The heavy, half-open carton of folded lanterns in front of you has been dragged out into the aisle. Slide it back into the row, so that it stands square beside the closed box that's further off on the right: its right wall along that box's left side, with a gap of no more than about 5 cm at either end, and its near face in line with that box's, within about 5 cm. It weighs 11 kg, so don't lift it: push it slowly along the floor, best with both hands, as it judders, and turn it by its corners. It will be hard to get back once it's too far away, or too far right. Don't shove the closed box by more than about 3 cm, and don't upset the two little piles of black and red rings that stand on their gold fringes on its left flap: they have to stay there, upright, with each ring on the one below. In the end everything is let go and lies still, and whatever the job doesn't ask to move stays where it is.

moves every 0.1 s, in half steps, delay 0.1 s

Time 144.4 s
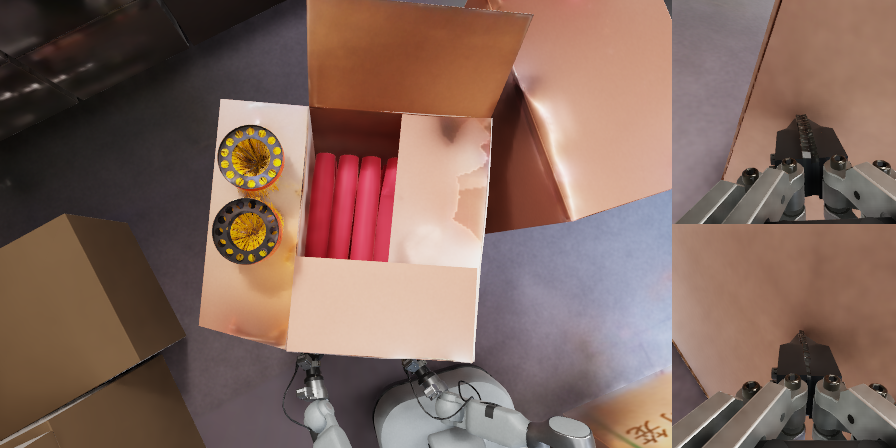C586 R557857178451547574570470565000e662760120 L474854184484548586585462536000e522752068

R503502497
R503502497
L500496502
L500496502
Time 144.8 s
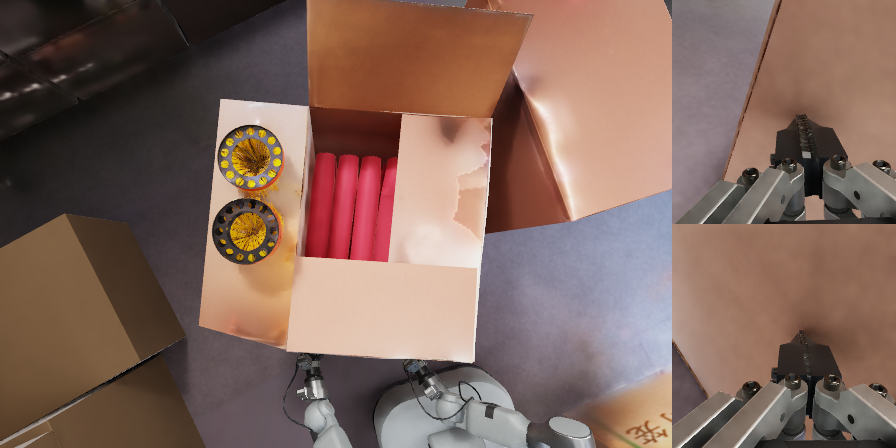C586 R557857178451546574570470565000e662760120 L474854184484547587585462536000e523752069

R502506493 L503508495
R503512487 L505518488500502500500
R501506496 L505512495
R496494507 L502504501
R494488516 L501498506
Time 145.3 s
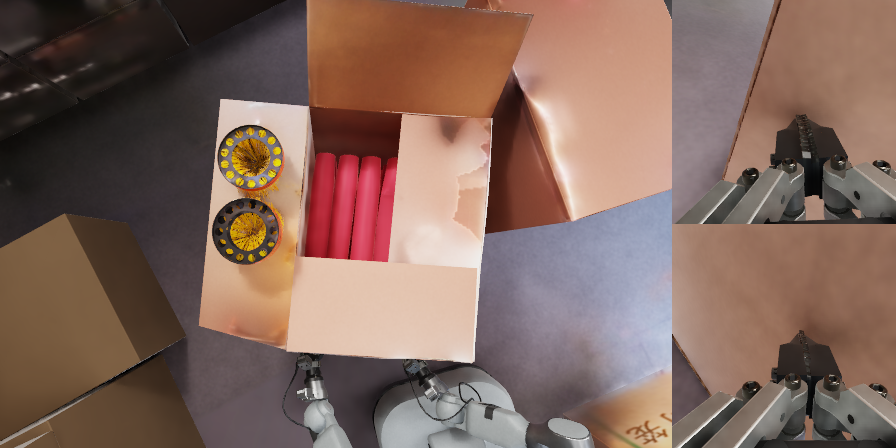C586 R558858177451547574570470565000e661760119 L474854184485545588586462535000e523753070

R494488520 L499492513
R496488519 L495470532504502501500
R495484524502502501500 L490450552511502504500
R495484524503504503500 L490450552513500503500
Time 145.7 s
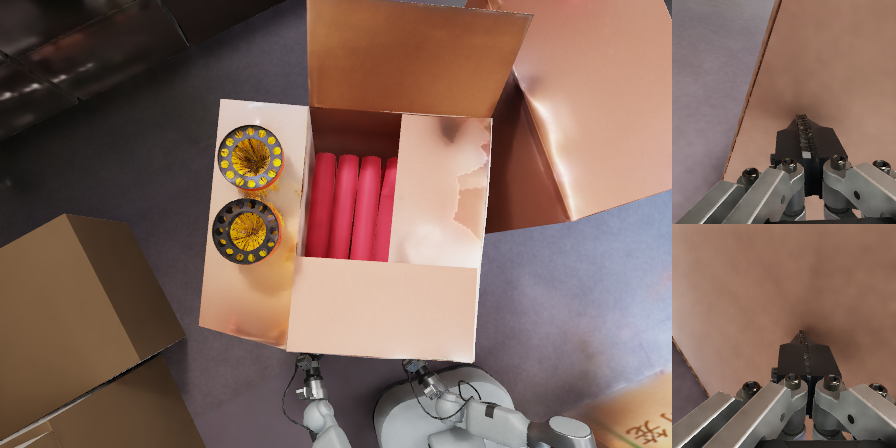C586 R557857178451547573569470566000e662760120 L474854184485547587586462535000e522752068

R491478533505504505500 L486430569517500504500
R489472542507504504500 L480406589522500505500
R489472542505504505500 L480408587522500505500
R487466548507506504500 L478398598524502507500
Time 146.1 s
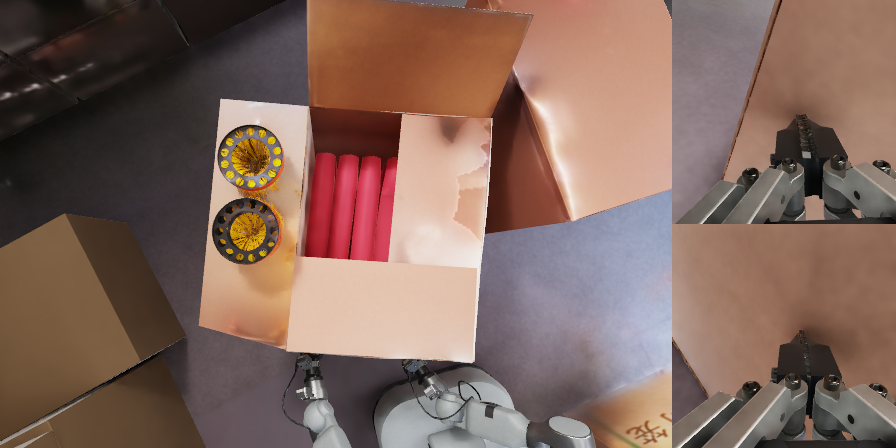C586 R557857178451547574570470565000e662760120 L474853184485547587585462536000e522752068

R500500500500500500500 L500500500500500500500
L500500500500500500500
R499496504 L501496504
R499496504
